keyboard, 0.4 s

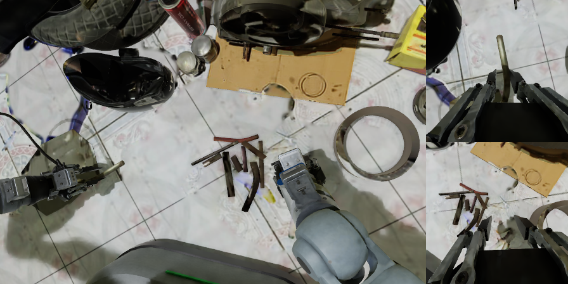R -2 751 -24, -17 92 36, 90 0 43, 51. L -511 780 -61, 44 88 16, 33 0 -94, 26. Camera 864, -24 97 3, 97 24 0

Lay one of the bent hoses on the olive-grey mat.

R> a44 f23 w7 i1 q16 j1 x19 L> a107 f3 w2 q8 l1 x26
